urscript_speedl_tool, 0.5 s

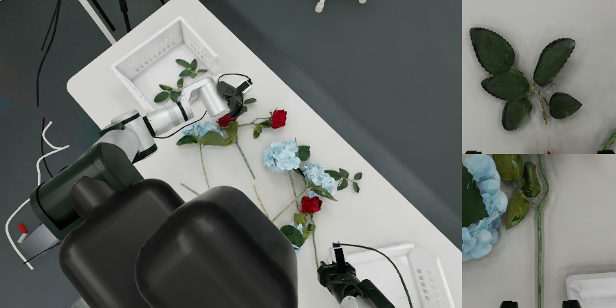R 332 917 -212, -3 95 30, 99 -1 13, 27. L 13 971 380, 32 91 26, 65 0 -76, 70. Camera 1056, 0 98 18, 100 0 0

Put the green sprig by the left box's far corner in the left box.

speedl(in_tool([0.000, 0.000, 0.000, 0.00, 0.00, 0.00]), a=5) # right
rq_move(177) # right
speedl(in_tool([-0.006, -0.002, 0.019, 0.02, 0.00, -0.04]), a=5) # left
rq_move(49) # left
